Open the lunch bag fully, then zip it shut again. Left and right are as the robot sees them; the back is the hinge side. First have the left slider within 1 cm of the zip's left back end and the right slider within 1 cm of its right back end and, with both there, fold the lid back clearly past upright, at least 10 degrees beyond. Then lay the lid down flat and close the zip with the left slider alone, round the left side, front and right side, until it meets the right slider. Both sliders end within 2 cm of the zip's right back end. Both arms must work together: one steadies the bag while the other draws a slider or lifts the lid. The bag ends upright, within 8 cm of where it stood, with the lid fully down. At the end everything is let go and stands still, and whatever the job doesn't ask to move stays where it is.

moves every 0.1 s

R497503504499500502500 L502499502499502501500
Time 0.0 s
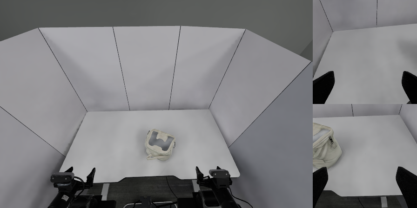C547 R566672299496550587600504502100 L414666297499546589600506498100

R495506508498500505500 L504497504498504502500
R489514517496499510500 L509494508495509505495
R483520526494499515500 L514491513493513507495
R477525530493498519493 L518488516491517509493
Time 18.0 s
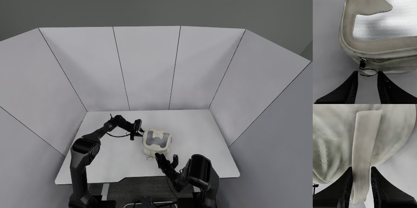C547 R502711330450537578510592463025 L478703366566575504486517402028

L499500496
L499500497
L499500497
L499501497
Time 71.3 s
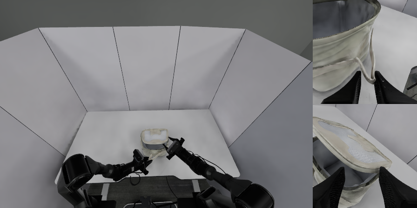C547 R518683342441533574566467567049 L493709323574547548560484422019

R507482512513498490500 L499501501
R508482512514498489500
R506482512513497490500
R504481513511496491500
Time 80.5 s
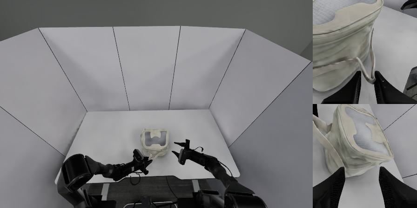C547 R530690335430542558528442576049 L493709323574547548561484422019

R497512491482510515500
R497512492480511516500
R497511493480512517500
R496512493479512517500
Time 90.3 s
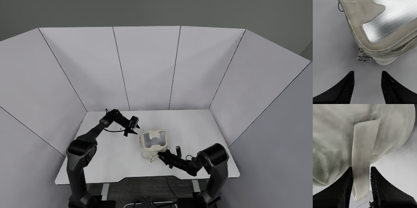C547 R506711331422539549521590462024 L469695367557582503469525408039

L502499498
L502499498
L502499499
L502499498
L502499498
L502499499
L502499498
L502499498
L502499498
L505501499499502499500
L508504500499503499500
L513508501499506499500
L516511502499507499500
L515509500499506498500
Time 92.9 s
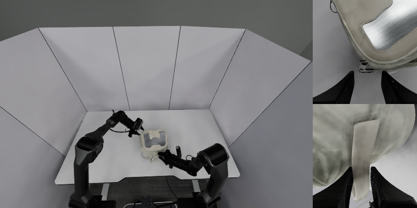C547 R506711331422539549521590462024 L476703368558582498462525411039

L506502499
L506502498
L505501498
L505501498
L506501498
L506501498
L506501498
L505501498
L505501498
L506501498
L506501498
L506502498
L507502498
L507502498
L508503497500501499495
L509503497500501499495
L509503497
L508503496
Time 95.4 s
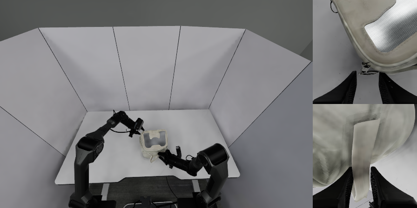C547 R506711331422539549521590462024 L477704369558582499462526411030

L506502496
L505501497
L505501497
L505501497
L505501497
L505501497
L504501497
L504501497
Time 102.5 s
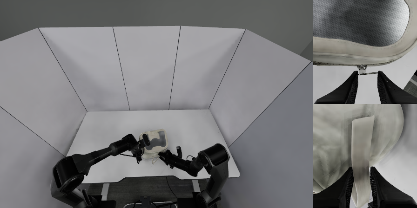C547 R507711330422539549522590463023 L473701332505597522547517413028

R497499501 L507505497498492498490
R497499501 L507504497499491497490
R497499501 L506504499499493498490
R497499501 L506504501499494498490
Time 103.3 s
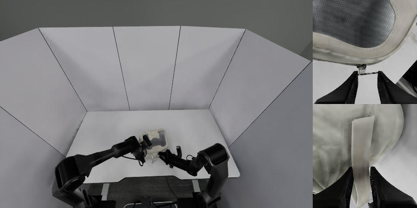C547 R507711331422539549522590463023 L475702328504598520559514420028

R498500499 L501503507
R498500498 L501502507
R498499498 L501503507
R498499498 L501502507
R498499498 L501503508
R498500498 L501503508
R498500498 L500502508
R498499498 L500502508
R498499498 L500503508
R498500498 L500503508
R498500497 L501503506501498498490
R499499498 L502503505501496498490
R499500497498499500490 L504503502501491498490
R499500497497499499490 L506503500501487497490
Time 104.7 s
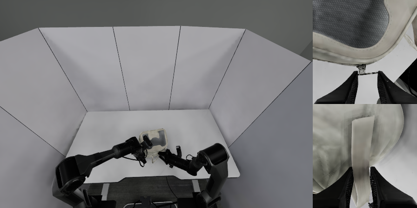C547 R507711331422539549522590463023 L477702326504598520563512424028

R499500497497500499490 L509503500500485497490
R500500497496500498490 L510502501500485497490
R500500497496500498504 L511501503500485497490
R500501497496500498500 L512500504500486497490
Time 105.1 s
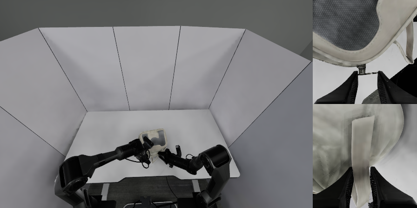C547 R506711331423541548523589461023 L480703324503598518576510435028

R501501497496500498500 L513500505500486497490
R501501496496500497500 L514500505501487497490
R501502496496500497505 L515500506501487497490
R501502496496500497500 L516499507501488497490
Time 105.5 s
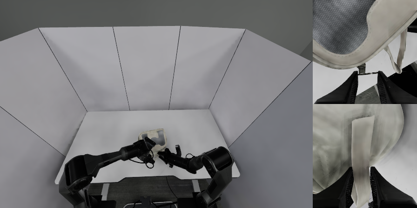C547 R506711331423544546525587458023 L485703322501598517585508447028

R502502497497500498500 L516499508501489497490
R502502497497500498500 L516499509502489497490
R502502497 L516499509502490497490
R502502497 L517499509502490497490
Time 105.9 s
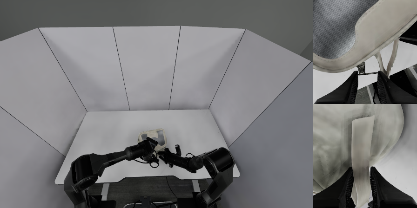C547 R506710331423545546526587457023 L489703322500599517590507458028

R502502497 L517498510502492497490
R502502497 L518498510502493496490
R502501497 L523498511503494494490
R502501497 L527498511504496492490
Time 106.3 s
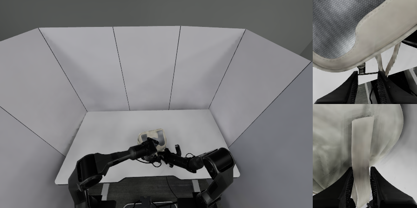C547 R506711331424546545527586458023 L490703321494599514593511466028

R502501498 L531498512504497491490
R502501497 L533498513504497490490
R502501497 L528498513503497492490
R501501497 L523499512503497493490
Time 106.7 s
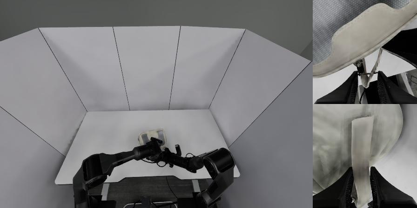C547 R506710331424546546526586457023 L498703322498599517595507470028

R502502497 L518499512502498494490
R502502497 L515500511502498495490
R501502497 L514500511502498495490
R501502497 L514500512501497496490
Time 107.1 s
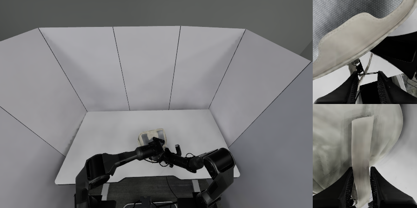C547 R506710331424546546526586456023 L502703322500599517596505471028

R502502496 L512500511501498496490
R502502496 L511500511501498496490
R501502497 L508501511502499497490
R501502497 L506501511502499497490
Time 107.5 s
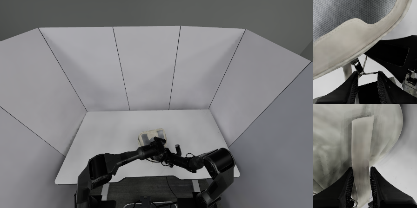C547 R506710331424546546526586456023 L504703323501599517596504473028

R502502496 L504501510501499497490
R502502496 L503501510
R501502497 L503501510
R501502497 L503501510
R502502496 L503501510
R502502497 L503501510
R501502497 L503501509
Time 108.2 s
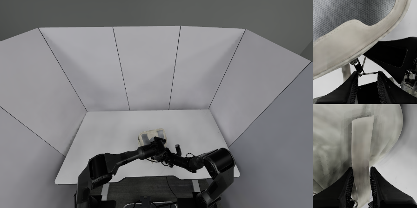C547 R506710332424546546526586456023 L505703323502599517596503474028

R501502496 L502501508
R502502496 L501501508
R502502496 L501501508
R501502496 L501501508
R502502496 L501501508
R501502496 L501501508
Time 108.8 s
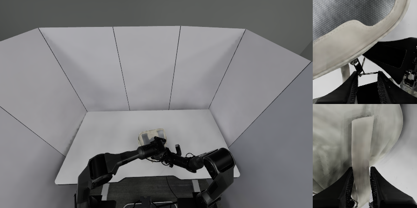C547 R506710332424546546525586456023 L505702323502599517596502473028

R502502496 L501501506
R501502495 L501501505
R501503495 L501501504
R501502495 L501501504
R501502495 L501501504
R501503495 L501501504
R501502495 L501501505
R501502495 L501501504
R501503495 L501501504
R501503495 L501501504
R501503495 L501501504
R501503495 L501501503
R501503494 L501501503
R501502495 L501501503
R501502495 L501501503
R501503495500499498507 L501501504
R501503495 L501501504
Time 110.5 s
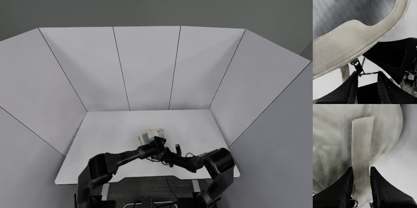C547 R506710332424546546524586455023 L505702324503598517596502473028

R501503494500499498514 L500501505
R501504493 L499501506
R502503492 L500501505
R502501491501497499495 L500499504
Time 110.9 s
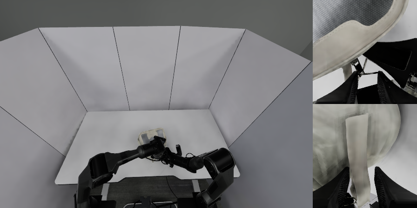C547 R507711332425547547524585454034 L505703325503598517596502473028

R507498487501497499500 L500499503
R513495484501497499500 L500499503
R522494481501497497500 L499499502
R528494481500497496500 L498499501
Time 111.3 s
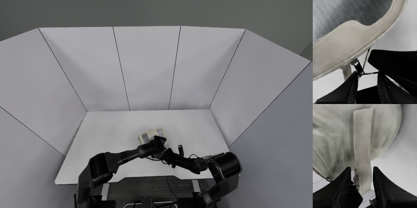C547 R511707329423544547524587458031 L506703326505598518596500473028

R532498482500496492500 L497499501500500501514
R536504484500495488500 L496499500
R534510487502496484500 L495498499
R530513489505496482500 L494493497501500501494
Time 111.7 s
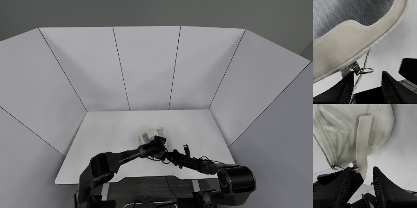C547 R519704326423547544534588465031 L506705326504598518596501473039

R522514493508496480500 L492486494504500498500
R518516495510497479500 L489480491506501496500
R514516497512497478500 L484474489507503491500
R513516497513497477500 L481472488507505487500
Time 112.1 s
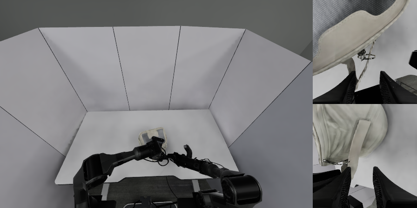C547 R523706325429554546551584481031 L503702324510597522596496472034

R512515498513497477504 L477479487505507483500
R512514499512496477500 L475487486504509481500
R511512499511496477500 L474498482503511479504
R510511498511495477500 L476504478503511478500
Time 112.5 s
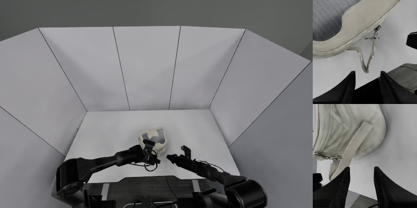C547 R523707325437559551568573500033 L495700319532592524590478462036

R508509499511494477500 L480510475505509478500
R506507500511494477500 L484513475508508478500
R503503501510493477500 L489513481513504480500
R502501501509492477500 L493511487517502482500
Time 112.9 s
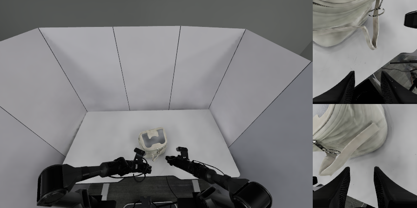C547 R521707325444563554581556518033 L489707312553580529580464453037

R499498499507491478500 L499504495520499485505
R497497497505490478500 L502499501523498489505
R496494496504489478500 L504493509524495494500
R495492496503488478500 L505492511524493497500
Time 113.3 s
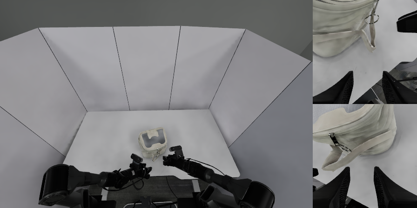C547 R517703325450569553586536535033 L491708313560564549578468446042

R496489496502487478500 L507488509523495499500
R497488495500487480500 L505488507520495499500
R500493493498489484500 L503489504514496500500
R502495493498491487500 L503491501509498500500
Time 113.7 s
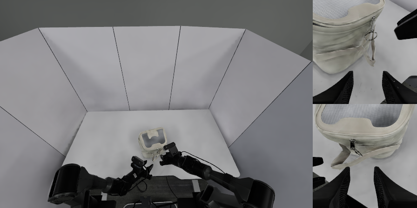C547 R514697325455574549585520548033 L492706316555552565582481446042

R503496494498493488500 L503493498505499500500
R504496495498494489500 L505494497503500499500
R504497495498495491500 L506494497
R505499495497495491500 L506494497502501498500
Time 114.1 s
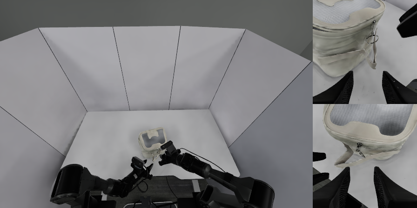C547 R512694325457577547582512555033 L492705317554549569583484446042

R505499495497496492500 L505494496
R505499495497496492500 L504495495
R505501495497497492500 L504496495
R506504495497498494500 L504497495
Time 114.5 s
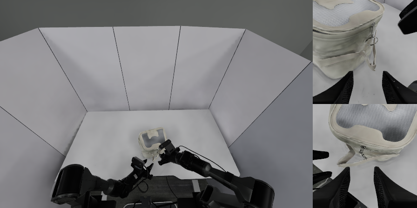C547 R511691325458578546580508559033 L492704317554548570583485446042

R507506495497499495500 L504497495
R508508495496500496500 L504497495
R508508495496501496500 L504496495
R507508495496501496500 L504496495
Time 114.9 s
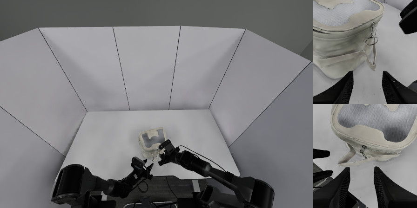C547 R511691325458579545579508561033 L492705317554548570583485446042

R507508496496501496500 L504496495
R508507496496501496500 L504496495
R508507496496501497500 L504496495
R508508496497501496500 L503497496
R507508496497501496500 L502497496
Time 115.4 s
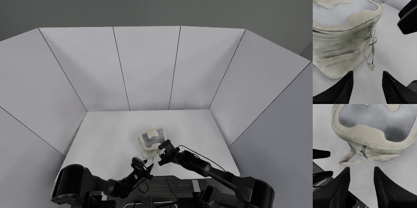C547 R511691325458579545579508561033 L493704317554547569583485446042

R507508496496502497500 L502497497
R508508497497502497500 L502498497
R508508497497501496500 L502498497
R508508497497501496500 L502497497
R508508497497501496500 L502497497
R508508497497501496500 L502498497
R508508496497502496500 L502498497
R508508496497501496500 L502497497
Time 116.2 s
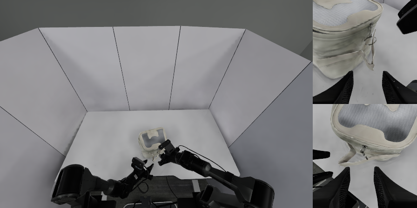C547 R511691325458579545579508561033 L493704317554547569583485446042

R508508497496501496500 L502497497
R508508497496501496500 L502498498
R507508496496501497500 L502498498
R508508496496502497500 L502497497
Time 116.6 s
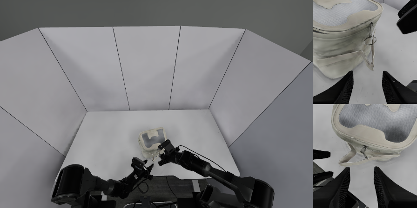C547 R511691324458579545579507561033 L493704317554547569583485446042

R508508497497502496500 L501498498
R508509497497500496500 L504498499
R508509498498498497500 L507499500498499499500
R507511499499493497500 L512501504498497499500
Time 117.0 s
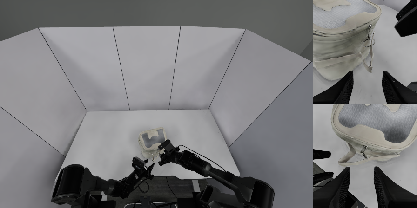C547 R511691325457579545578506563033 L494704317554547570583484446042

R506512500500489498500 L515505507498496500500
R504513501501486498500 L515509510498497500500
R503513501502485498500 L514510511
R503513499500489498500 L509507508
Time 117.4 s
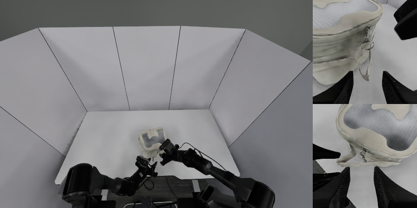C547 R511691327451576542567504574033 L498706321551548572585484450042

R503514499500489498500 L508506507499500500496
R503514499500488498500 L508505507
R503513498499490498500 L507504505
R502513497499488499496 L505503503499501500494
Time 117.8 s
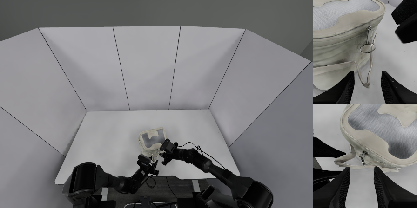C547 R511692329446575539558500581033 L500707323550547572586484451037

R502514497499487499500 L504503501498501500494
R501516497500483499495 L503503500498501500490
R499516495500482500500 L503502500498501500493
R498515493499481500500 L503502499499501499490
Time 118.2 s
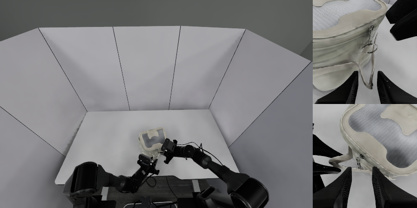C547 R511694332441573535545493589028 L500708324550548572586484451026

R498514492499482501500 L502501498499502499493
R497512491497485501500 L502501498499502499489
R497508492497488502500 L502500499499501500491
R497506492496493502500 L501501499499501500487
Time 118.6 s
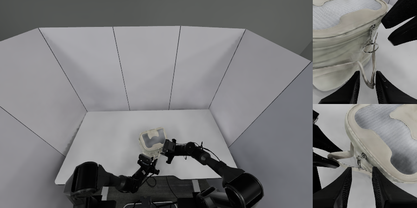C547 R511697332438573529533491594028 L500708324550547572586484451022

R497504492496495502500 L501501499499501500487
R497503492495497502500 L501501499499501500488
R497503491495498502500
R497503491495498502500
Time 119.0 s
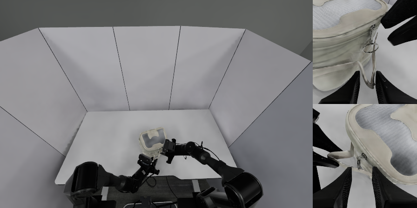C547 R511697332437572528532490594028 L500708324550547572586484451022

R497503491495498502500
R497503491495498502500
R497503491495498502500
R497503491495498502500
R497503491495498502500
R498503493495498502500
R499503495497499501500
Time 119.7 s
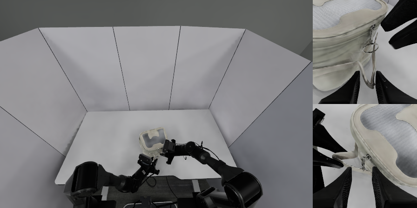C547 R511697331436572525530494595028 L501708324551547572585484451022

R500502497
hold
R500501498
R500501498
R500501498
hold
R500501499
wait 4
R500502499
R501503499
R500505500500501500494
R500507500500502500494
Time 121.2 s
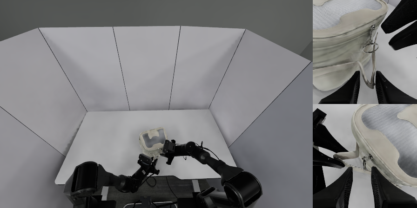C547 R510698330435572524530495595024 L501708324551548572585484451022

R500508501500503500493
R500509502
R499509504
R498509504
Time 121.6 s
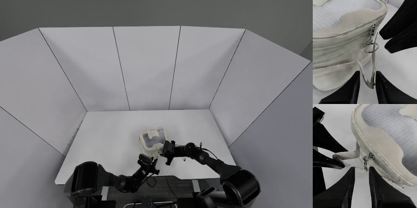C547 R510700330435572525532496595019 L501708324551548572585484451022

R499507503
R498507503
R497508503
R498507503
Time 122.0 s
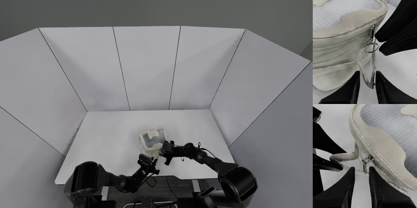C547 R509701331435572525532496595019 L501708324551548572585484451022

R498506503501501498495
R499506503501501498495
R499504502
R500503503
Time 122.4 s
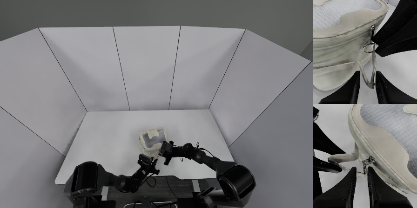C547 R508703331436572526532495595015 L501708324551548572585483451022

R501502502501501499494
R501502502501501499494
R501502502
R501502502
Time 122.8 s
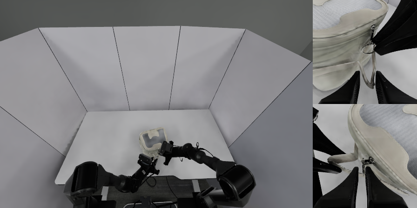C547 R508703331436572526533495594009 L501708324551548572585483451022

R501502502
R501502501
R501501501
R502501502
R502501502
R502502502
R502502502
R502501502
R502501502
R501502501
R501501501
R502501502
R502501502501501499491
R502502502501501499490
R502501502
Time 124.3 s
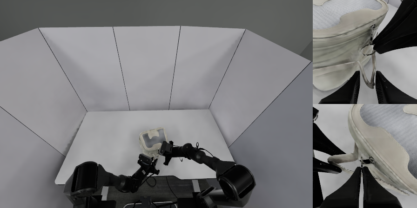C547 R508703331436572526533495594002 L501708324551548572585483451022

R502501502
R502501502
R502501502
R502501502
R501501502
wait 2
R502500500
R504500499500500499499
R507498497499499498499
R510496495499498496499
R514495497498497494499
